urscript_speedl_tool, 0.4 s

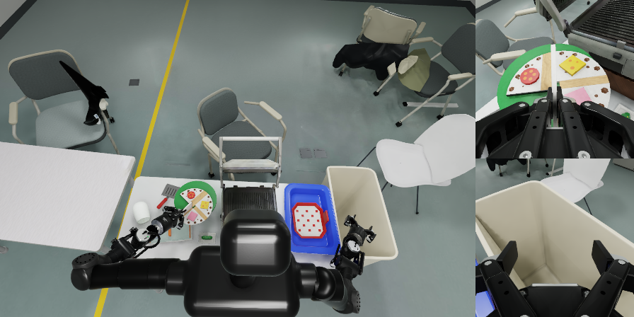R 668 1273 464, 59 44 68, 75 1 -66, 87. L -235 1208 485, 50 55 67, 69 21 -70, 6. Camera 1423, 2 84 55, 100 -2 0

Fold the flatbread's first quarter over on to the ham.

speedl(in_tool([0.000, 0.000, 0.000, 0.00, 0.00, 0.00]), a=5) # right
rq_move(0) # right
speedl(in_tool([-0.006, 0.032, -0.003, 0.25, 0.06, 0.68]), a=5) # left
rq_move(255) # left
